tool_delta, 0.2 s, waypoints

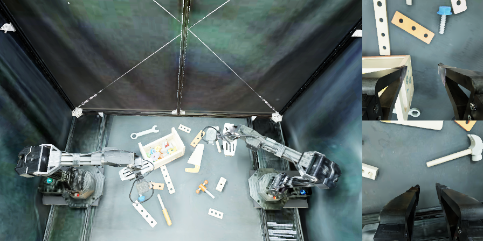R 253 1060 401, -11 99 9, 8 -8 99, 22. L -144 1080 265, 6 100 -2, -91 5 -42, 42. Camera 1227, 4 89 45, 100 -4 0

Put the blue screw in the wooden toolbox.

R500500500500500500501 L515530522494495503501
